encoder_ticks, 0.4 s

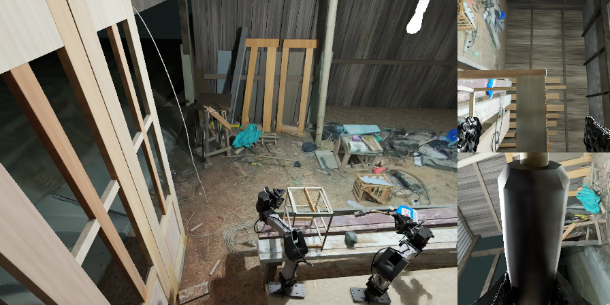R joints -54 68 42 29 -62 105, 310 -402 321, 99 13 2, -1 20 -98, 27. L joints 28 88 68 19 79 -89, 402 251 353, 62 -79 -1, 0 -1 100, 77. Camera -672 513 1453, 80 6 -59, 7 -100 0
1432,2818,2531,2376,1341,3238,27,2363,3048,2821,2268,2946,1034,77

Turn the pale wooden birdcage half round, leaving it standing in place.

1432,2820,2531,2376,1341,3238,0,2310,3088,2864,2253,2947,1043,76
